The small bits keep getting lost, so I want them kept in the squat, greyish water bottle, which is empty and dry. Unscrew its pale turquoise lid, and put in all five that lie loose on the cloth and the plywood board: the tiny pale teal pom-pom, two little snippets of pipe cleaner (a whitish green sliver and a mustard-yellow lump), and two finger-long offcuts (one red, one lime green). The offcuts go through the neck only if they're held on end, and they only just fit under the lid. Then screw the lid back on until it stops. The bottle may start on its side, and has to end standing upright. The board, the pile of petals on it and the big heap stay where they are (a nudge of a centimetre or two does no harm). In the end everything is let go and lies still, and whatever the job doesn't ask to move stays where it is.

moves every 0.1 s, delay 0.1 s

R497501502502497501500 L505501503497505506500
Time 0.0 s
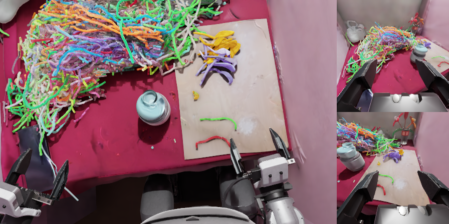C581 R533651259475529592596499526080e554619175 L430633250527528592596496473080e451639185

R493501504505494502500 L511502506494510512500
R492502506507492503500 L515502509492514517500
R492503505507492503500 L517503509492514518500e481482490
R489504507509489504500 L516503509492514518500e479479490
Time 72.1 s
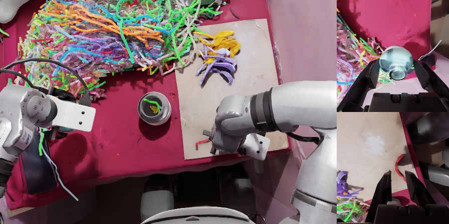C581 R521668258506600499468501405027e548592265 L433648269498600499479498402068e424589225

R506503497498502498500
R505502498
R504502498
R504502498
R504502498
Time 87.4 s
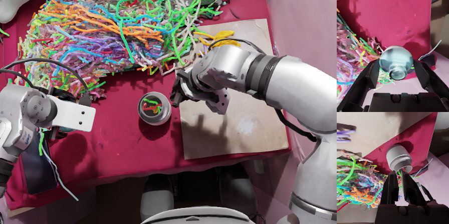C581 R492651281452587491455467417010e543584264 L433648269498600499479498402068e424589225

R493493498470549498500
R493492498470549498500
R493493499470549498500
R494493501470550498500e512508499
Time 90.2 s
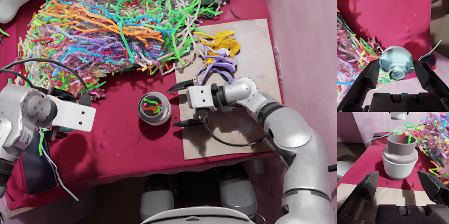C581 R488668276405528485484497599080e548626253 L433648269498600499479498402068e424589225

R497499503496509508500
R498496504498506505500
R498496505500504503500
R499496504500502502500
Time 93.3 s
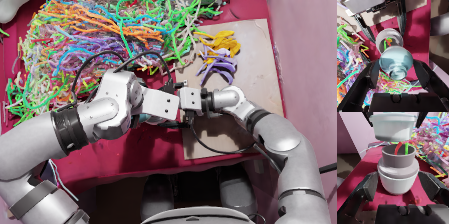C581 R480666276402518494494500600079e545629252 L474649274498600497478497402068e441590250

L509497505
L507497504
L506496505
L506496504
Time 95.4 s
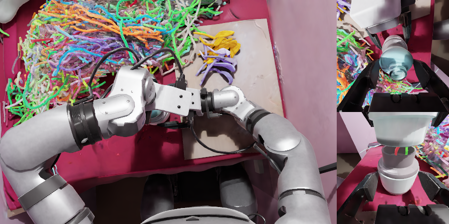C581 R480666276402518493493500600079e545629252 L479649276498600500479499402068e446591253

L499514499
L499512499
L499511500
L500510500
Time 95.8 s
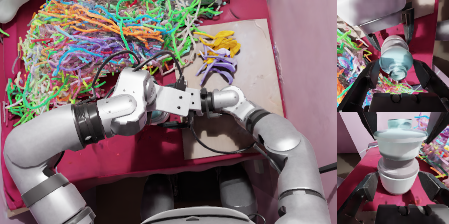C581 R480666276402518493493500600079e545629252 L479653276498600499480499402068e446593254

L500509500
L500508500
L500508500
L500507500
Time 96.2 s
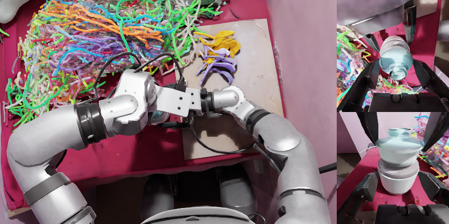C581 R480666276402518493493500600079e545629252 L479656276498600499480498402068e446594254

L500505500
L500503500
L500503500500509500490
L500503500500517500490
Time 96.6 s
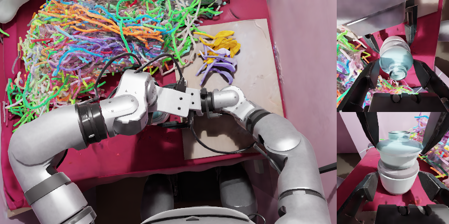C581 R480666276402518493493500600079e545629252 L479657276498600499478498402068e446595254

L500502499500523500490
L500502500500525500490
L501502500500526500490
L501502500500526500490
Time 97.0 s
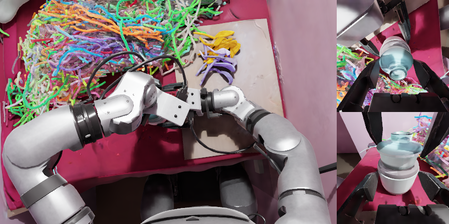C581 R480666276402518493493500600079e545629252 L478657276498600498452497412068e444594253

L500502500501525500490
L500502500501525499490
L501502500500525499490
L501502500500525500490
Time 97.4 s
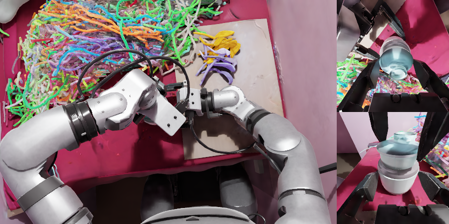C581 R480666276402519493493500600079e545629252 L478657276498600499428498430068e443593252

L501501500500525500490
L501502500500525499490
L501502500500525499490
L501501500500524499490
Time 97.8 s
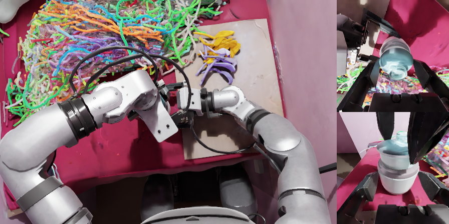C581 R480666276402519494493500600079e545629252 L478657276497600499412497452068e443593252

L501501500500524499508
L502502500500524499500
L502501500500524499500
L502501500500524499500
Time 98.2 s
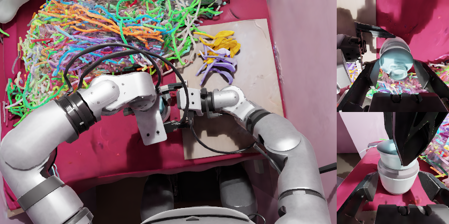C581 R480666276402519494493500600079e545629252 L478657276497600499402497480068e444593252

L502501500500524498500
L502501500500524498500
L502501500499524499500
L502500500499524499500
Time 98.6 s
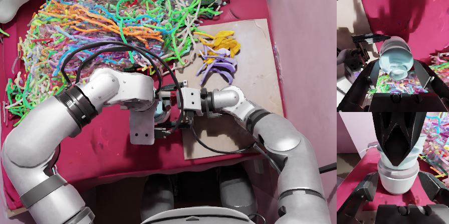C581 R480666276402519494493500600079e545629252 L477657276498600500400498509068e445593253

L502500500499524499500
L502500499500524499500
L502500499500524499500
L502500498499524499500
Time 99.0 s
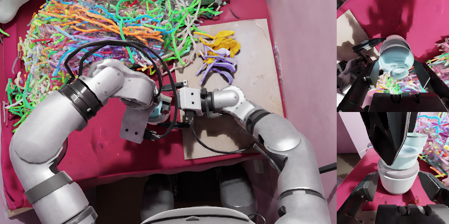C581 R480666276402519494494500600079e545629252 L478657278499600502408498540068e448593255

L502500497498517500500
L501500496498508500500
L501500496
L501500496
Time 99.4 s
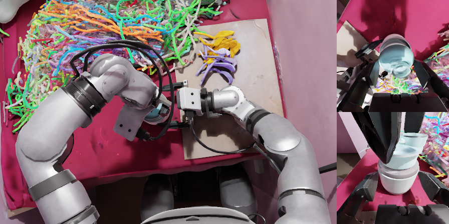C581 R480666276402519494494500600079e544629252 L478657278499600502415498552068e449594256

L501500496
L501500496
L501500497
L501500497
L501500497
L501500498
hold
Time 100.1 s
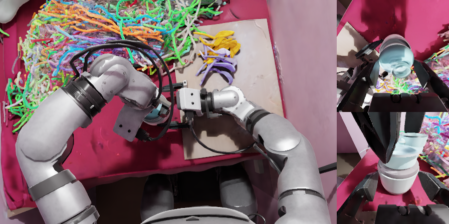C581 R480666276402519493493500600079e544629252 L478657278499600501415498552068e449594256

hold
hold
R501500501500501500514 L501500500500500499514
R501500501 L501500500500500499513
R501500501 L500500501501500500508
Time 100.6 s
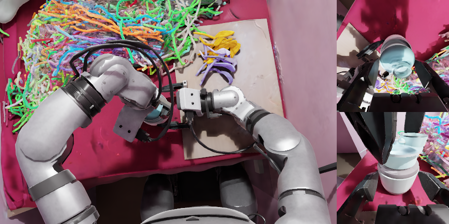C581 R480667276402520493493501600079e544629252 L478657277500600500415500553075e449594255

R498493503501500503500 L497501503
R497492503501500503500 L497501503
R498493504501500503500 L498501502
R499495504
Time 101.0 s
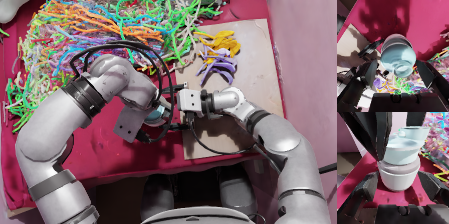C581 R480668275402520492492501600080e545629251 L478657277500600500415500553079e449594255

R507496504 L499488501
R513498503 L499479500
R516499503 L501474499
R510500500 L500484498
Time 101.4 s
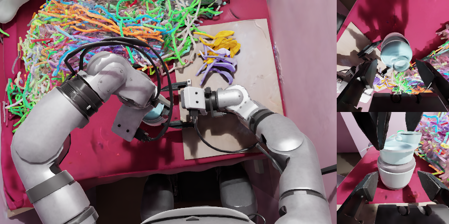C581 R484667277402519493493500600080e546629251 L478652278500600502415499553079e449591255

R510500500 L500487498
R512500501500499500500 L499487499
R512499500 L499486499
R510499501 L499488499
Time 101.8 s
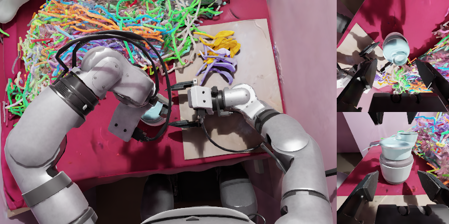C581 R487666277402519492492499600080e548629251 L478647277500600501415499553079e450588254

R508500500499499500500 L500490499
R506500500 L500492500
R506501501 L500493500
R507501500 L500493500e504489498
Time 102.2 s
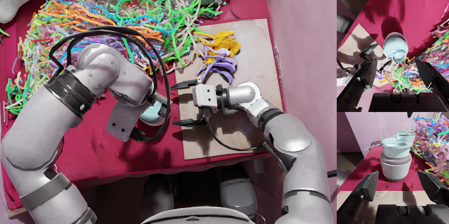C581 R489665277402518491490500600080e549629251 L478645277500600501415499553079e450585254

R507501501 L500492500e505488498
R507500501499499499500 L499495500
R503500500 L499498499
R503501500
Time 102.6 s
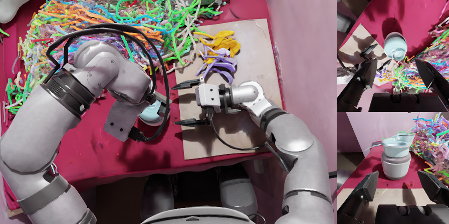C581 R491665277402518489489500599080e549629251 L478643277500600500415499553079e451583253

R502501501
hold
hold
hold
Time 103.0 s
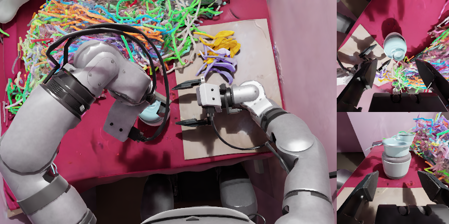C581 R491665277402519490489500599080e549628251 L478643277499600501415499553079e451582253

hold
hold
hold
hold
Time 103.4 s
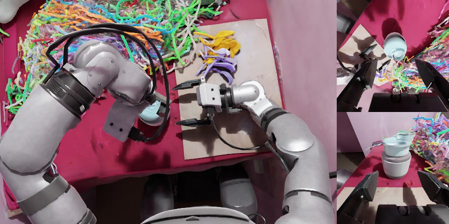C581 R491665277402519490490501599080e549628251 L478642277499600500415499553079e451582253

hold
hold
hold
hold
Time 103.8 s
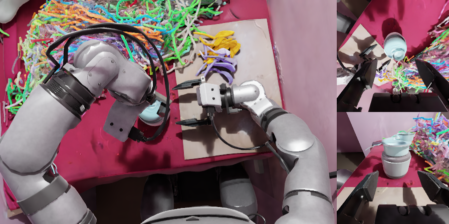C581 R491665277402519490490501599080e549628251 L478642277499600501415499553079e451582253

hold
hold
hold
hold
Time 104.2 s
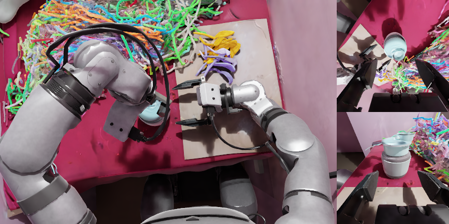C581 R491665277402519490490501599080e549628251 L478642277499600501415499553079e451582253

done
